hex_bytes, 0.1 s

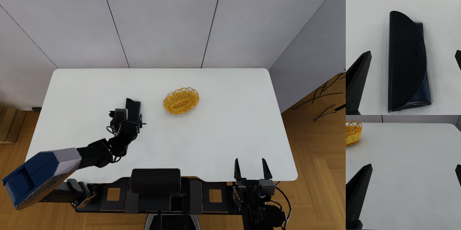R 299 668 98, 1 1 100, 100 -1 -1, 97. L -182 698 294, -1 48 88, 100 2 0, 97. Camera 790, 1 92 40, 100 -1 0

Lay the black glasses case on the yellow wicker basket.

80080080080080080000077E81486180E7DC819000
